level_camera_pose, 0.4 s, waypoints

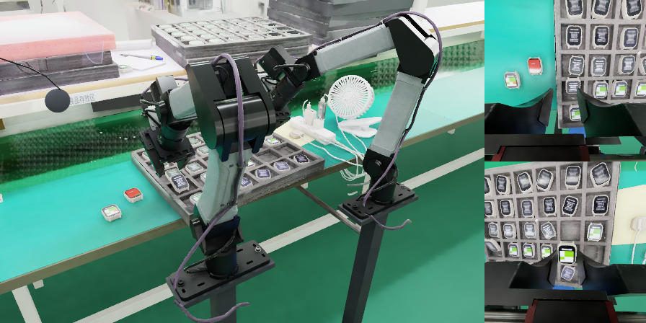R 63 475 1002, -45 76 46, 80 12 58, 39. L -184 494 817, -34 77 54, 82 -4 58, 51. Camera 584, 0 50 86, 100 0 0
R516619500455576546580512558039 L454624454466577554582496558051

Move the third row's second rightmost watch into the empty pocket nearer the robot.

R517622498457579544580512558027 L458625457463578550579499561052
